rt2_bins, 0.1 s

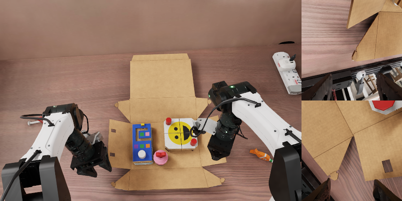R 247 -159 112, -32 9 -94, 81 -49 -32, 44. L 205 212 105, -39 -38 -84, 20 -92 33, 51. Camera 10 55 898, 49 -1 -87, -4 -100 -1

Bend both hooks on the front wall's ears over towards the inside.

0 123 124 127 125 136 106 136 128 128 127 128 128 128 124
